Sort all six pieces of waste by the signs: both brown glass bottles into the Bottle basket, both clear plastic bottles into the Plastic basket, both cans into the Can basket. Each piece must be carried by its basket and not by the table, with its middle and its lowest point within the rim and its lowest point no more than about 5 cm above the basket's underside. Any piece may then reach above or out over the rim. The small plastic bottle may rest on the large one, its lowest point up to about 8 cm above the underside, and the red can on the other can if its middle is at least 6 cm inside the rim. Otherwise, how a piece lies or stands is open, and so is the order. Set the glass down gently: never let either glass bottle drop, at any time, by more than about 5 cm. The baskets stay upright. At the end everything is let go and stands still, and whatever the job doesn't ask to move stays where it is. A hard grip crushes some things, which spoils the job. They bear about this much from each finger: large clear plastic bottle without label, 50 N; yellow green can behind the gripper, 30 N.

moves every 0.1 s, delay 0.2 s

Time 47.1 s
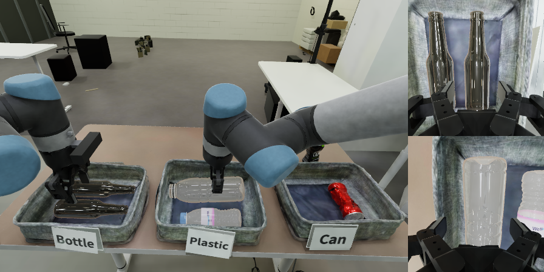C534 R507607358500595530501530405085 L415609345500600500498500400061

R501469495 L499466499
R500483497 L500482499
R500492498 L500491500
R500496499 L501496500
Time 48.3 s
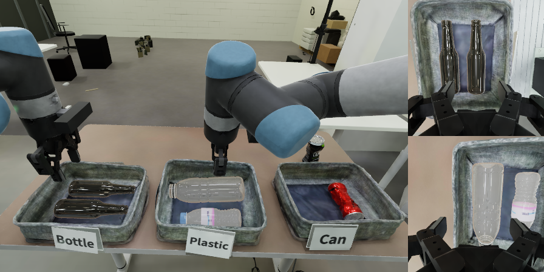C534 R507591356500595531501531405085 L415592345500600500498500400061

R501502499
hold
hold
hold
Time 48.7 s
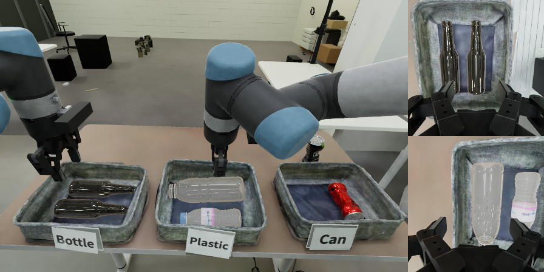C534 R507592356500595531501531405085 L415592345500600500498500400061

hold
R509500505
R518500509499500500500
R539500521497500500500
R558499530495500501500
R577499540493500501500
R590499546491500501500
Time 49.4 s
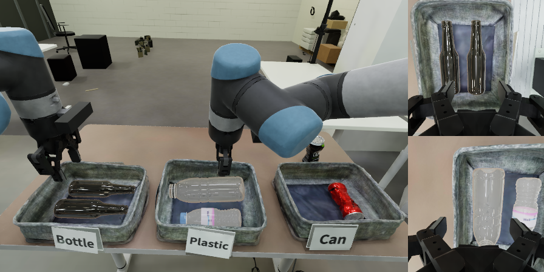C534 R511592358500596530502530404085 L415592345500600500498500400061

R598499550491500501500
R603499552490500500500
R605499552490500500500
R606499553491500500500
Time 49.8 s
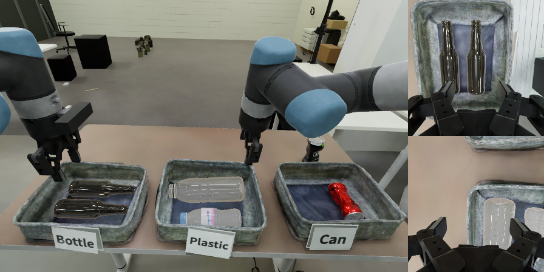C534 R531593369500597523502523403085 L415592345500600500498500400061

R606498554491500500500
R606498555491500501500
R606498555491500501500
R607498555491500501500
